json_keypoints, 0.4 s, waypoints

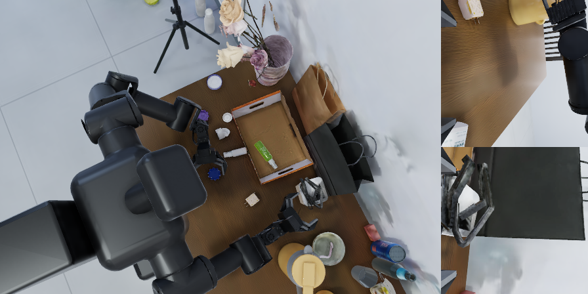R 456 -232 163, 95 14 -26, 14 -99 0, 107. L 163 14 104, -26 -88 -39, -96 28 0, 105. Camera 183 -98 1488, 5 15 -99, 90 -43 -2
{"right": {"points": [341.9, -248.9, 194.7, 447.4, -169.6, 163.0, 465.5, -294.9, 163.0]}, "left": {"points": [193.5, 120.0, 150.7, 102.7, 31.4, 103.7, 222.7, -3.6, 104.3]}}

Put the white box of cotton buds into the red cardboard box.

{"right": {"points": [341.9, -248.9, 194.7, 447.4, -169.9, 163.0, 465.5, -294.6, 163.0]}, "left": {"points": [74.9, 105.9, 135.8, -29.6, 46.1, 74.1, 79.4, -14.6, 74.5]}}
